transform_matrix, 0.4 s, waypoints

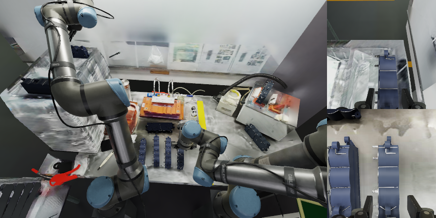R 273 -61 99, 18 0 -98, -1 -100 0, 50. L 673 621 516, 0 64 -77, 100 -1 0, 40. Camera -125 52 947, 63 1 -77, 6 -100 3
right matrix: 0.984 -0.005 0.178 0.273 -0.006 -1.000 0.003 -0.061 0.178 -0.004 -0.984 0.099; gripper: 0.050
left matrix: 0.009 1.000 0.005 0.673 0.767 -0.010 0.642 0.621 0.642 -0.002 -0.767 0.516; gripper: 0.040

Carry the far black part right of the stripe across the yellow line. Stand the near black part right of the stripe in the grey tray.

right matrix: 0.984 0.009 0.175 0.290 0.008 -1.000 0.006 -0.127 0.175 -0.004 -0.984 0.153
left matrix: 0.139 0.986 0.090 0.641 0.762 -0.164 0.627 0.537 0.633 -0.018 -0.774 0.531; gripper: 0.046
